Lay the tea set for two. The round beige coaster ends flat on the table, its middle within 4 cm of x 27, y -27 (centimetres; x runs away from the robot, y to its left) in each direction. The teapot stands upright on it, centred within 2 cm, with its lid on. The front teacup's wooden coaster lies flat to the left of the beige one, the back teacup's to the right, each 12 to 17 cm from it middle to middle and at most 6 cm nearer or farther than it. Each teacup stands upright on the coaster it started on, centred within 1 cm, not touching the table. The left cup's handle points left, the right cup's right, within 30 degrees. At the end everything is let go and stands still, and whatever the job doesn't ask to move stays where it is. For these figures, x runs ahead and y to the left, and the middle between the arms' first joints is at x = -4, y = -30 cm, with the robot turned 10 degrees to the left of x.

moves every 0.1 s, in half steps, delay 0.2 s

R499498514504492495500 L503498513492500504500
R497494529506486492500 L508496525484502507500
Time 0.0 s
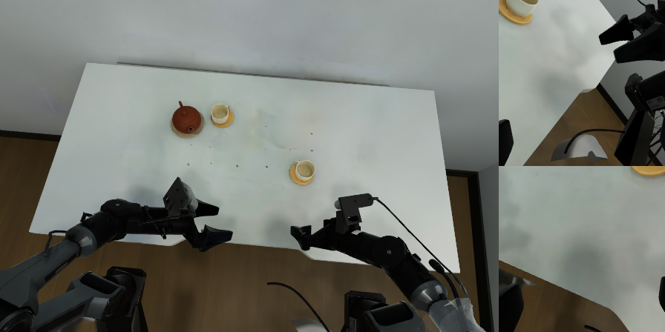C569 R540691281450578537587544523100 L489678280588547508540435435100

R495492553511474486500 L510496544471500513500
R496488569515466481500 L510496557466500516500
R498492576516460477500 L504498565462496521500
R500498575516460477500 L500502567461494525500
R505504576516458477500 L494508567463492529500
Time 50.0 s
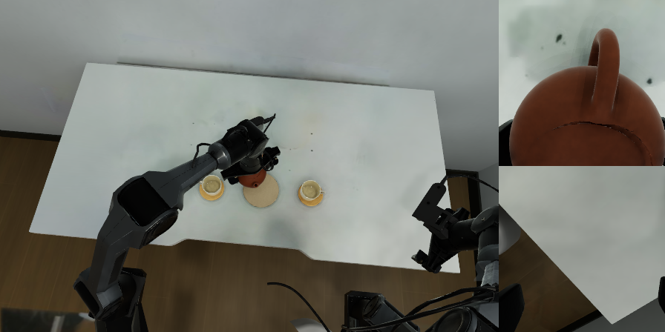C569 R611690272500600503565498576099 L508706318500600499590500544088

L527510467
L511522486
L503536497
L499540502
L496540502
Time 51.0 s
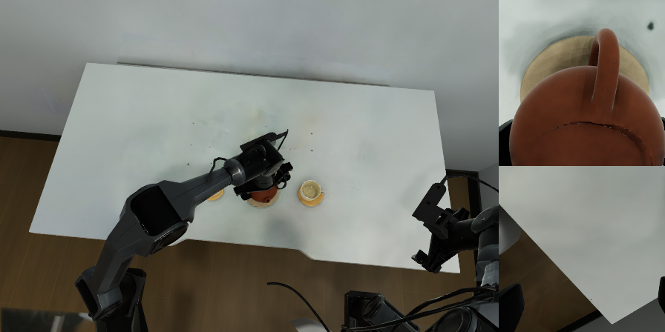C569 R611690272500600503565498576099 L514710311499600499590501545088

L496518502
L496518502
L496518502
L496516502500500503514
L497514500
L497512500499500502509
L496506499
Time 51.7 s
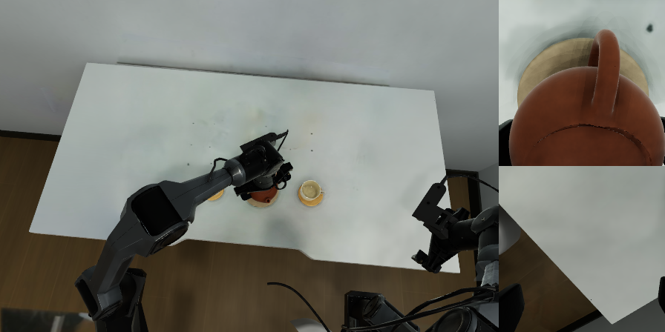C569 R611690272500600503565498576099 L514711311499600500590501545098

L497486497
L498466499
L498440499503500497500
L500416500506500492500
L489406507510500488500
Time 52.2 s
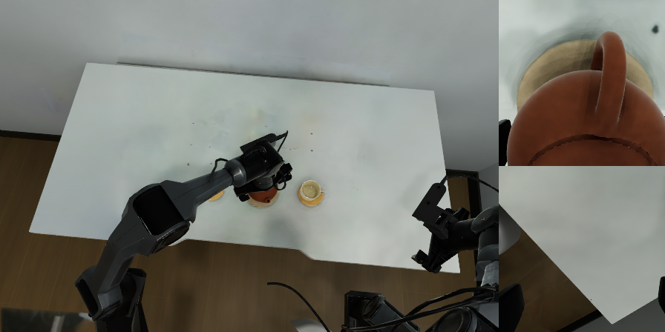C569 R611690272500600503565498576099 L513711311498600499590502545099

L477408512511500486500
L450432516508500491500
L434454521
L423468525503500500500
L424474523502502501500
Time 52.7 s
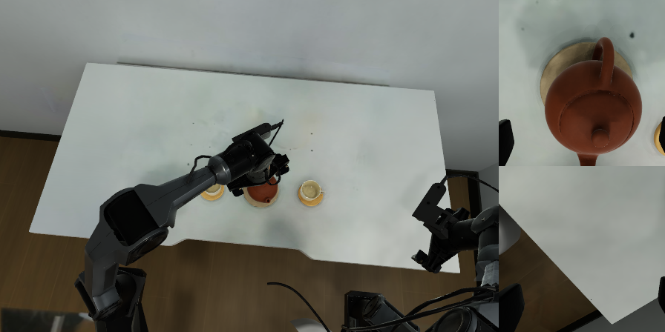C569 R611690272500600503565498576099 L507696312504600504589495545099

L422474519
L423474515502502501500
L423474512
L423476509500502500500
L421478505499502502500
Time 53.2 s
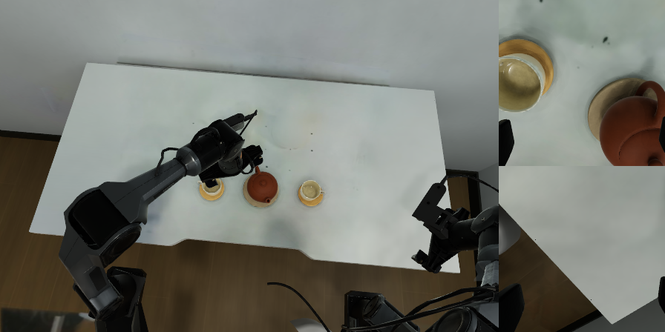C569 R611690272500600503565498576099 L491693316501600504589497545099

L421480502
L422480498
L421482492499502502500
L424482489
L423484486498500499500
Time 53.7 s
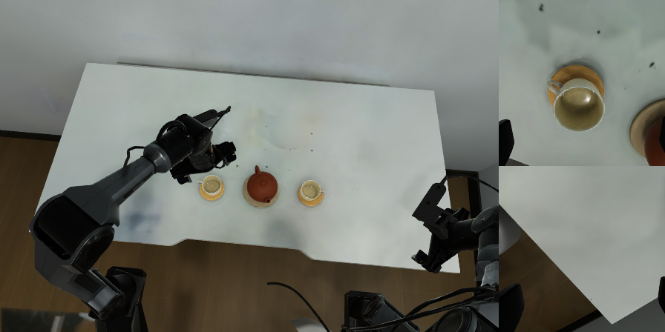C569 R611690272500600503565498576099 L473691317499600502589500545099

L424486482498500499500
L428486480
L453488485498502499500
L463488485
L469490485
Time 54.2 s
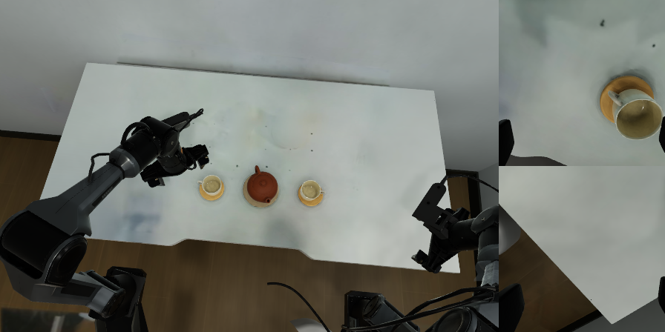C569 R611690272500600503565498576099 L458690313497600501589502545099

L467490481
L471492484
L483492489
L489492491500500497500
L491490492
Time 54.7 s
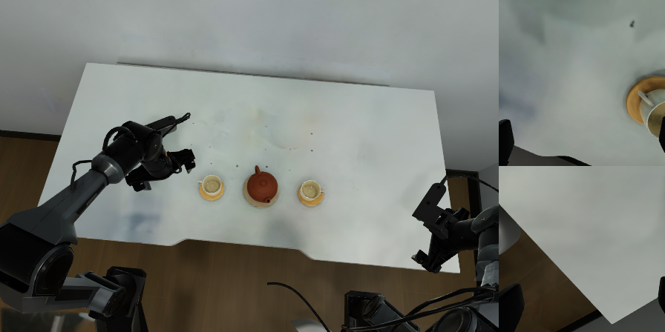C569 R611690272500600503565498576099 L451690310496600500590503544099

L489490491
L488492490
L486492489
L490492490
L497492495
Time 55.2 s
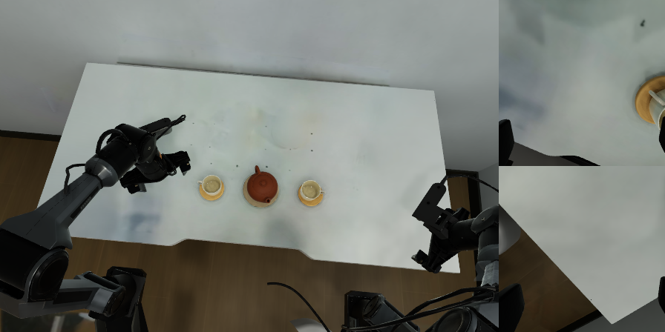C569 R611690272500600503565498576099 L448690309496600499590504544099

L501492496
L504492498
L504492498
L504492498
L504494498
L501496498
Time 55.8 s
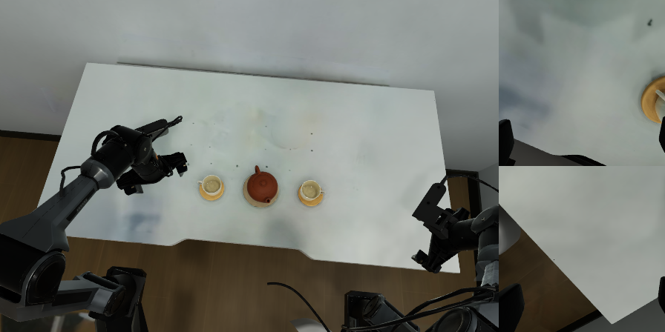C569 R611690272500600503565498576099 L447689308497600500590503544099

L501498498
hold
hold
hold
hold
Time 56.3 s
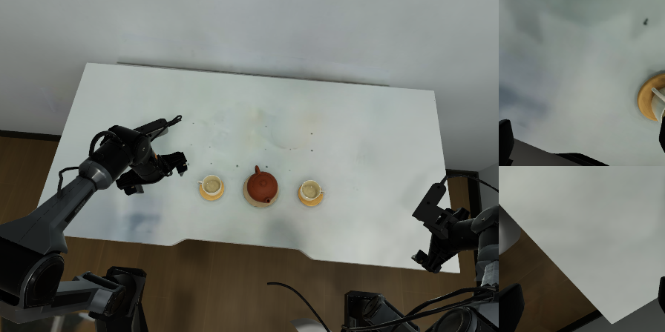C569 R611690272500600503565498576099 L448689308498600500590502544099

hold
hold
hold
hold
hold
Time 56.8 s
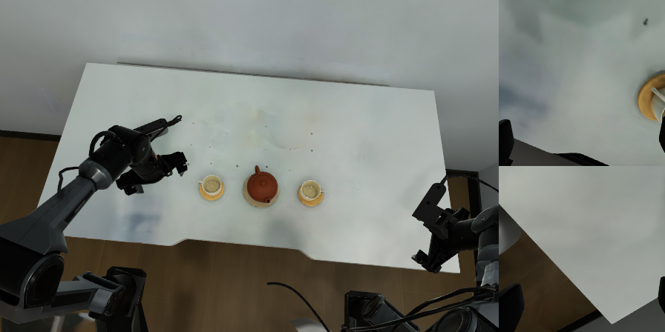C569 R611690272500600503565498576099 L448689308498600500590502544099

hold
hold
hold
hold
hold
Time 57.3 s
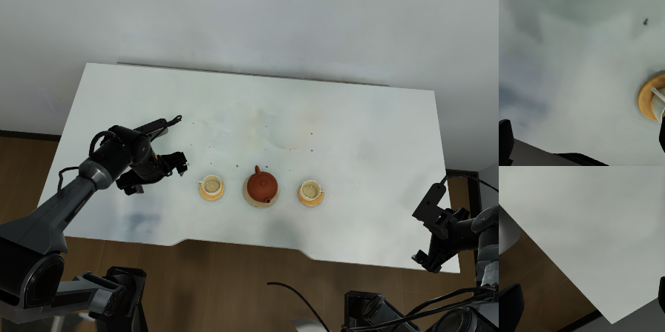C569 R611690272500600503565498576099 L448689308498600500590502544099

done
